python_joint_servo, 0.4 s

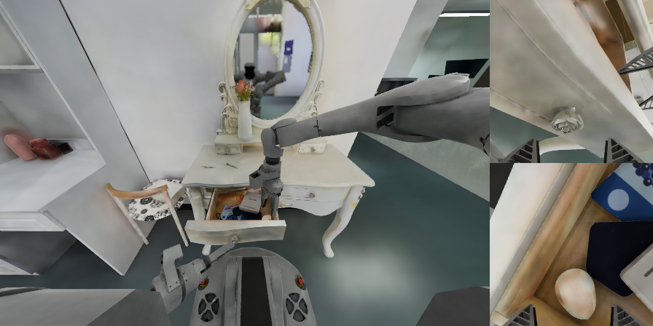R joints 29 -29 -116 -96 26 -31 68, 307 -76 -51, -15 0 -99, 86 49 -13, 58. L joints 126 9 -21 -134 -67 49 -20, 148 98 -79, 66 -65 -36, -1 -49 87, 51. Base. Camera -119 27 478, 84 0 -55, 0 -100 -1
right.servo_j([0.511, -0.502, -2.031, -1.684, 0.449, -0.538, 1.187])
right.gripper.move(0.058)
left.servo_j([2.205, 0.151, -0.359, -2.334, -1.167, 0.864, -0.348])
left.gripper.move(0.051)
base.move(0.000, 0.000, 0.000)

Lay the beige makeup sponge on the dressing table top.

right.servo_j([0.457, -0.478, -2.055, -1.660, 0.444, -0.533, 1.125])
right.gripper.move(0.059)
left.servo_j([2.125, 0.137, -0.291, -2.292, -1.137, 0.864, -0.301])
left.gripper.move(0.052)
base.move(0.000, 0.000, 0.001)
